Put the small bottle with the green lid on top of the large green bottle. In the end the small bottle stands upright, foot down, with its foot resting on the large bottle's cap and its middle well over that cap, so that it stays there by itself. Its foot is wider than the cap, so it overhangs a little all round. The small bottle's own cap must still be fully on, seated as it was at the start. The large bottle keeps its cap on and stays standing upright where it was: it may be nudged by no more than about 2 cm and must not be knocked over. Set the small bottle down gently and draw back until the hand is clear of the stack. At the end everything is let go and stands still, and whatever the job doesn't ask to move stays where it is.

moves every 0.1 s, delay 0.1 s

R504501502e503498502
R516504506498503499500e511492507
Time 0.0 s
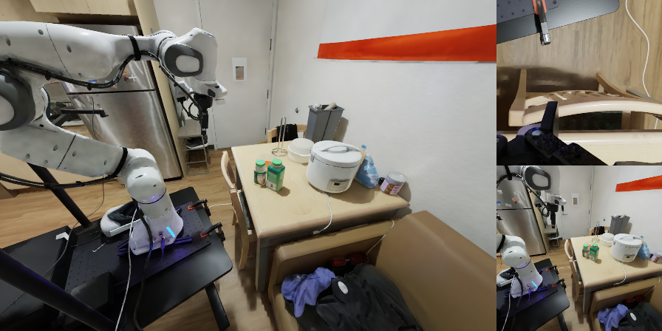C534 R451569424478596515472479594088e372516343

R533509513497507498500e523484516
R554516520494511497500e539476527
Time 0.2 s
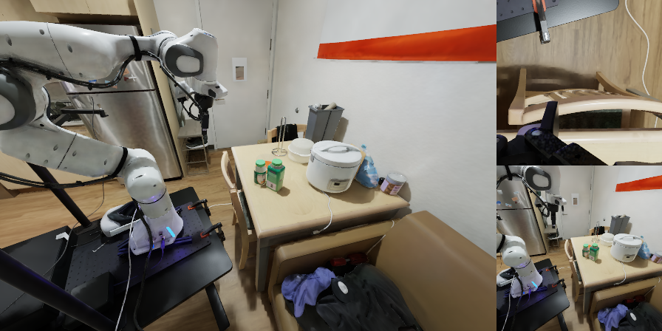C534 R453570425479596515473479594088e372515344

R573524527492514497500e556469538
R588533534490516497500e572467549
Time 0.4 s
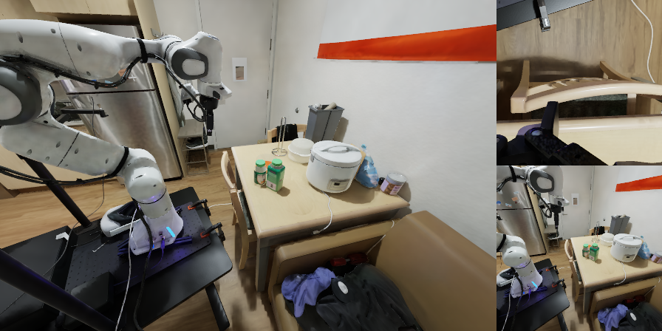C534 R460572427482597515477481596088e376513346

R598543539489518496500e585469558
R604553542489518496500e594476564
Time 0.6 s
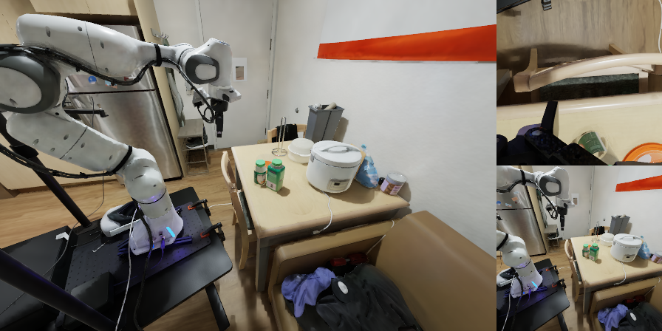C534 R475579433487598512487486598088e387508354

R604563543490518496500e598486567
R599569542490516495500e597496567
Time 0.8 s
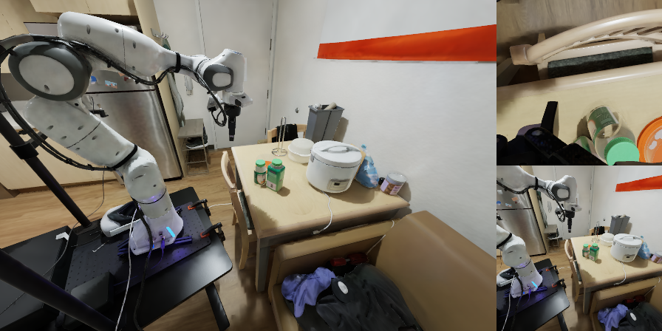C534 R489588439491599509496491599088e399505363

R592573539491515495500e592507564
R581571536493513495500e583515558
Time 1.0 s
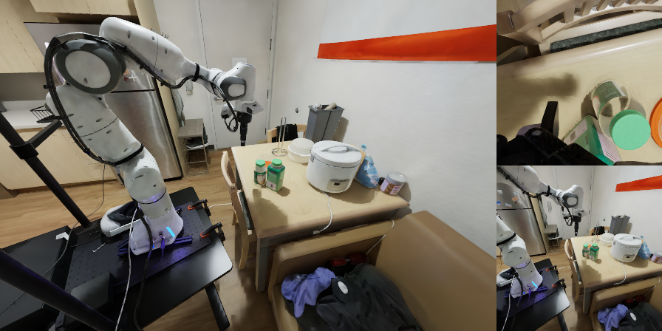C534 R502600445495600505503495600088e412504372

R568564531495511495500e571519549
R554552525496509496500e556519539
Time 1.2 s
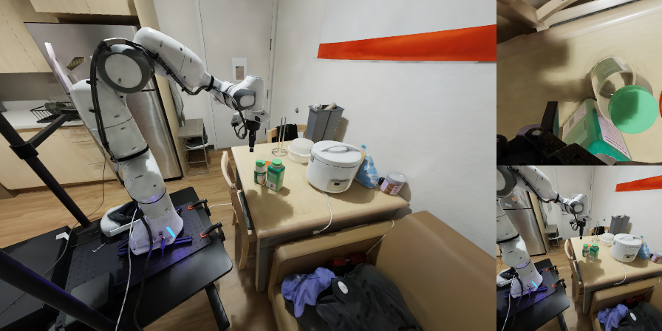C534 R510609448497600503507497600088e420505377

R538534517497506497500e538516527
R525515511498504498500e522510516
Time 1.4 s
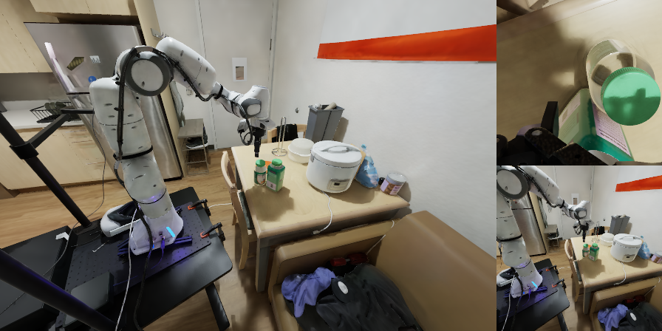C534 R517618452498600501511499599088e428508383

R516501506499503498500
R510494504499502498500
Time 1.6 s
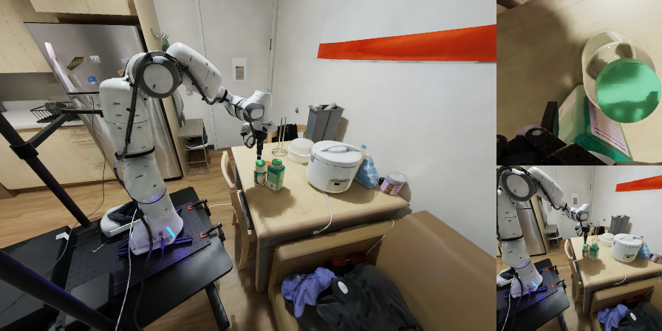C534 R520622453498600501513499599088e432510386

R507492502
R505494501
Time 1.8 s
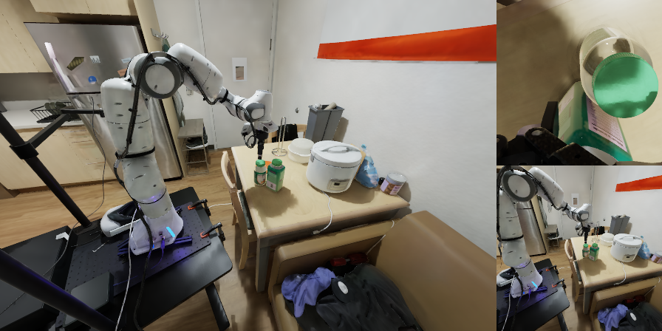C534 R521621453499600501513499599088e433510386

R504495501
R502496500
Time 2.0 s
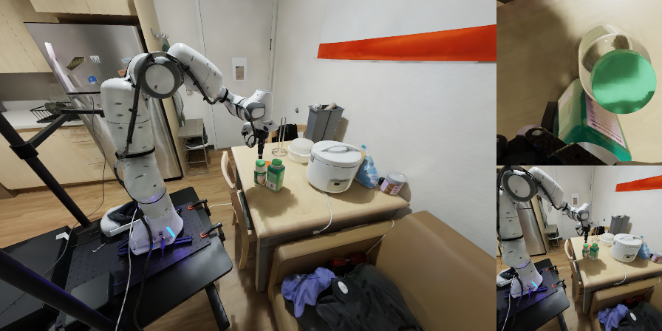C534 R522620454500600501514499599088e433510386

R501498500
hold
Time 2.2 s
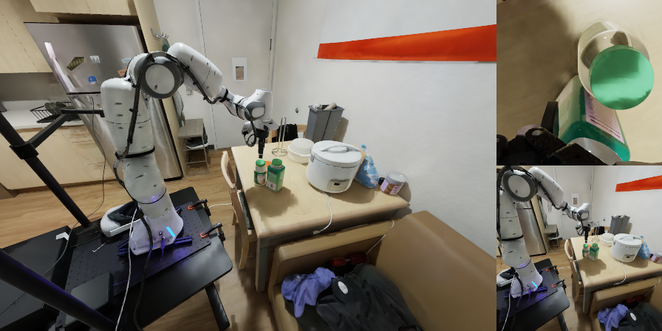C534 R522620454500600501514499599088e433510386

hold
hold
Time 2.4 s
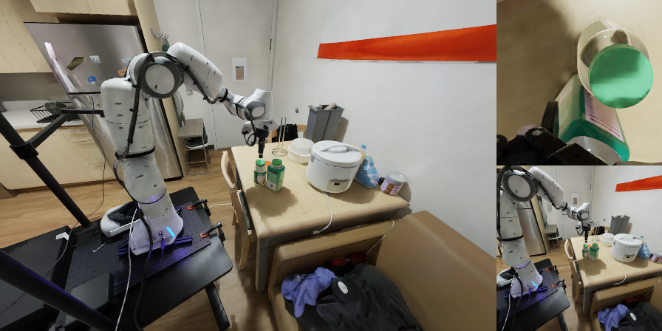C534 R522620454500600500514499599088e433510386

hold
hold
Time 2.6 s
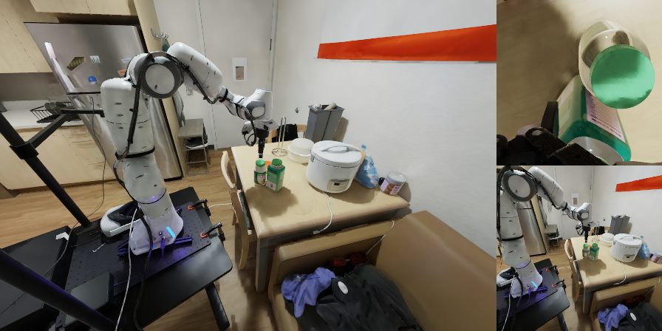C534 R522620454500600500514500599088e433510386

hold
hold
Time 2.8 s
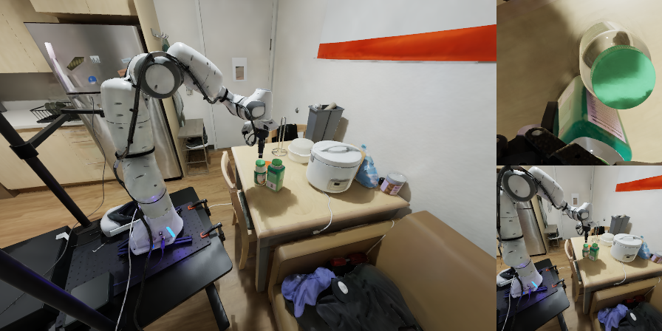C534 R522620454500600500514500599088e433510386

R499514504
R498525507
R498532509
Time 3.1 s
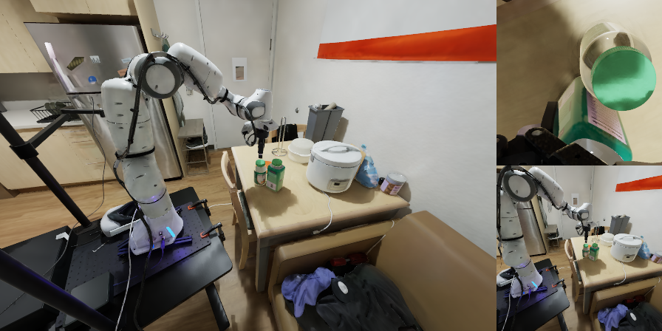C534 R521621454499600500514501599088e433510387

R499528509
R500526507
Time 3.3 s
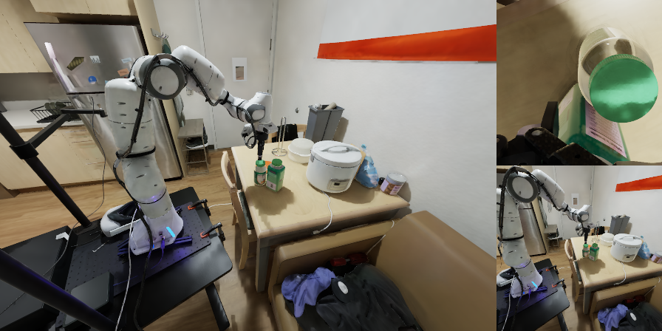C534 R521625455498600499514502599088e435511388

R501521504
R501518502
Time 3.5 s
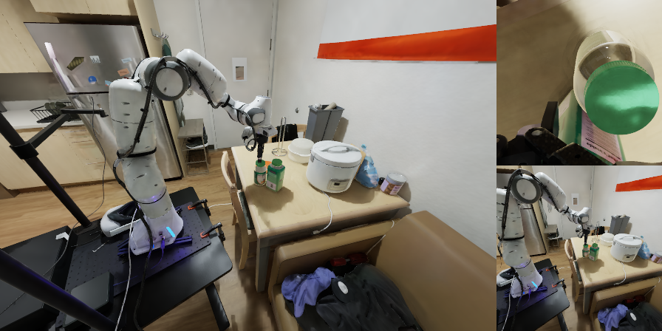C534 R521629456498600498514502599088e437512390

R500516501
R500514501
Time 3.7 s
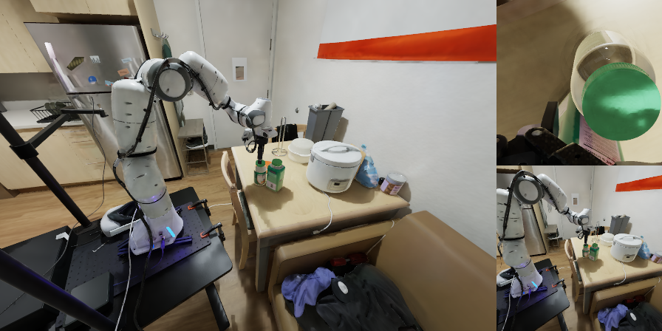C534 R521632456498600498514502599088e438513391

R499513501
R499512500
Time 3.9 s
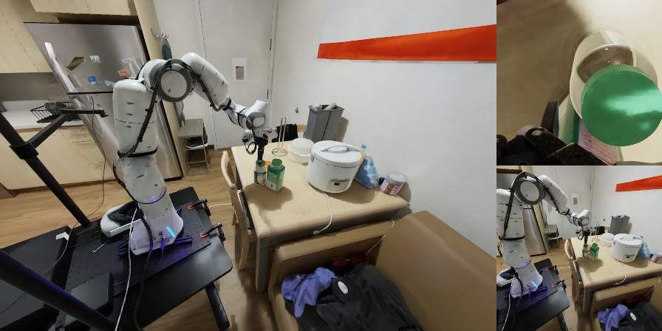C534 R521633456498600498514502599088e438514391

R499512500
R499511500
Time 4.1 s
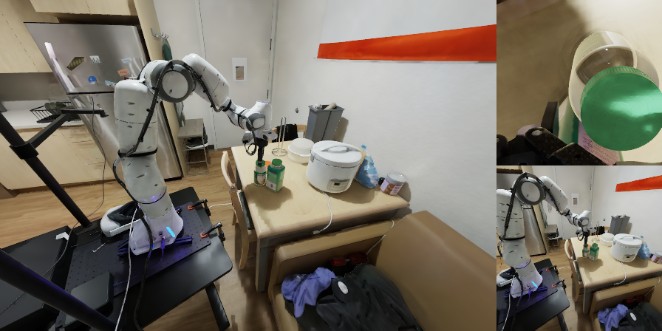C534 R521635456498600498514502599088e439514392

R499508500
R499505500
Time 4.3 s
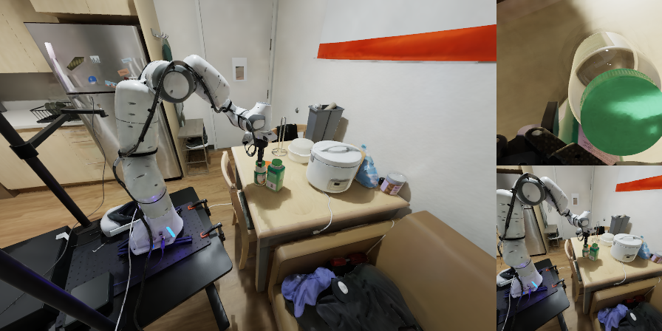C534 R521636456498600498514502599088e439514392

R499503500
R499502500502500498500
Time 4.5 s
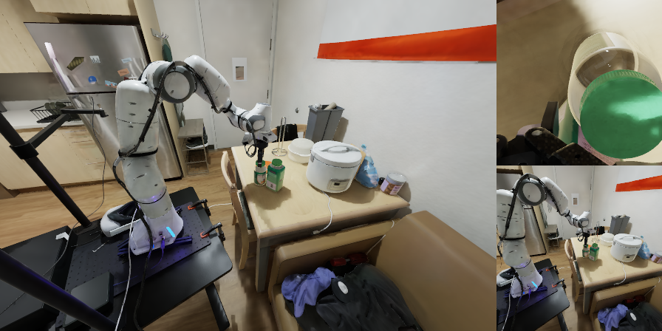C534 R521637456498600499514502599088e440515392

R498502499
R498500499
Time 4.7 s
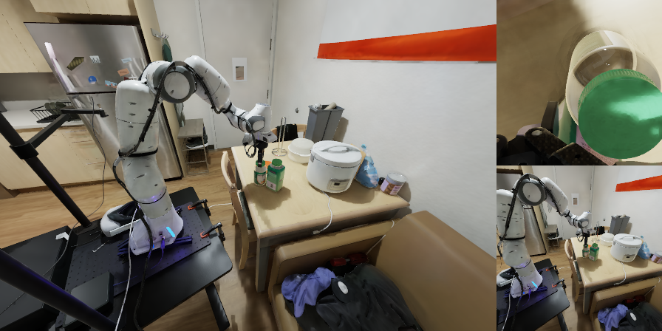C534 R521637457499600499514501599088e440515392

R498499499
R498497499
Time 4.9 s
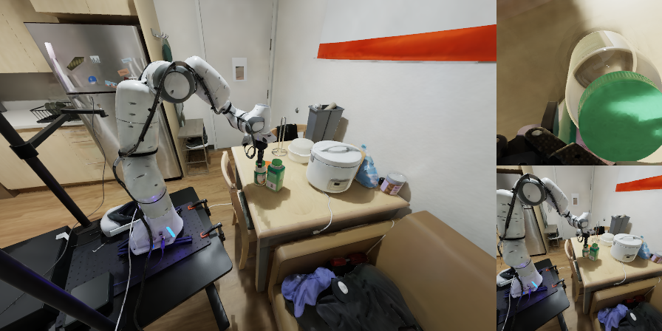C534 R521638457499600500514500599088e440515392

R498496499
R498496499
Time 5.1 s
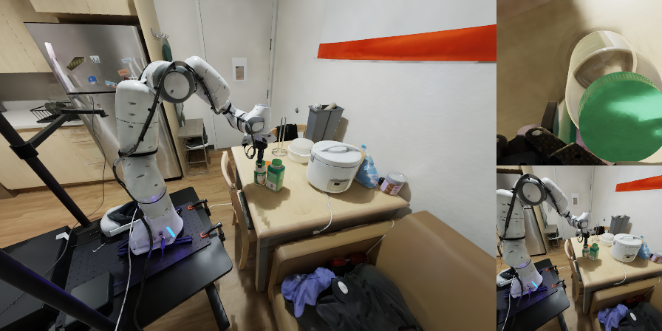C534 R521638457500600500514500599088e439514392

R499498499
hold
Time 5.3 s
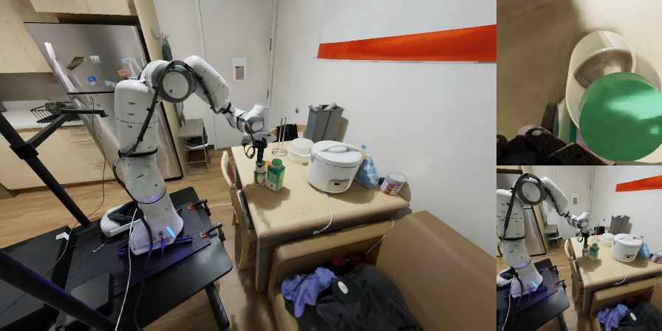C534 R521637457500600500514500599088e439514392

hold
hold
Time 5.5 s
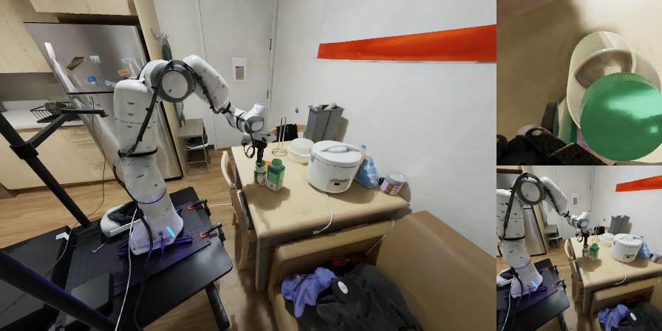C534 R521637456500600500514500599088e439514392

hold
hold
